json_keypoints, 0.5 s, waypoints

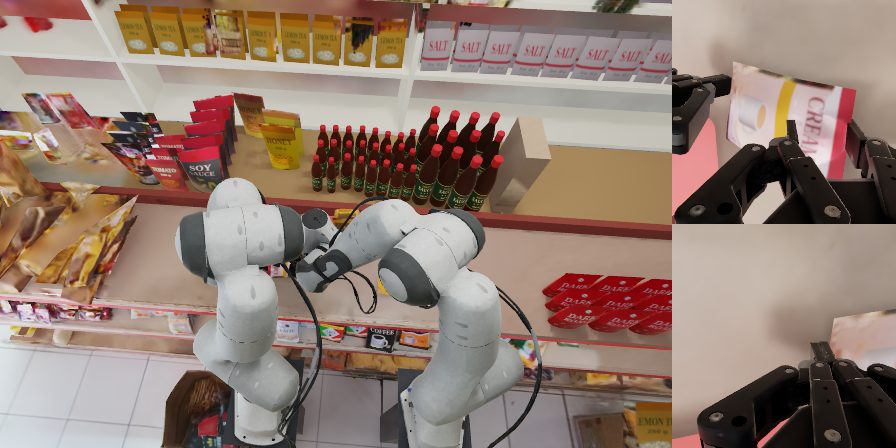R 370 153 16, 0 8 -100, 8 99 8, 1. L 367 281 30, 10 -54 -83, -14 82 -55, 40. Camera -153 39 1250, 50 3 -87, 7 -100 1
{"right": {"points": [369.7, 142.9, 135.6, 369.4, 142.2, 15.1, 371.1, 163.2, 16.8]}, "left": {"points": [355.1, 346.2, 130.0, 362.5, 305.5, 13.5, 370.9, 256.2, 46.7]}}

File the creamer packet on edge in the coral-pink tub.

{"right": {"points": [369.8, 143.4, 134.2, 369.6, 143.0, 13.8, 371.2, 163.9, 15.5]}, "left": {"points": [347.9, 357.2, 134.2, 363.0, 295.6, 28.0, 368.5, 253.4, 70.2]}}
